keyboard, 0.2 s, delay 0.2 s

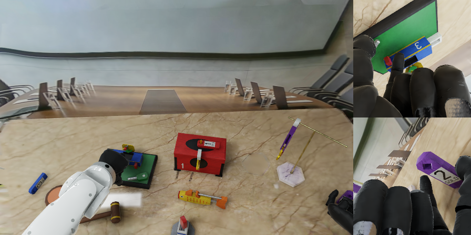R 544 756 370, 60 39 70, 76 -1 -65, 48, tips -3 -118 193, 2 -176 194, -3 -130 114, 11 -124 105, 25 -126 96. L -208 727 441, 5 100 4, -2 -4 100, 37, tips -21 132 204, -18 170 191, -25 138 99, -4 131 97, 12 130 94. Camera 810, -1 71 70, 100 2 0

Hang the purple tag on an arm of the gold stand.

R> r4 w1 e8 j3 z3 L> a32 f7 s41 q4 l8
